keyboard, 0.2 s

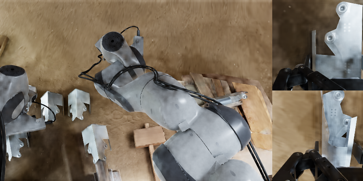R -73 956 574, 0 95 31, -2 31 -95, 61. L -465 953 249, -27 89 -38, -86 -40 -33, 87. Camera 975, 0 90 43, 100 0 0

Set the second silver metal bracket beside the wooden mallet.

R> x1 L> f1 w2
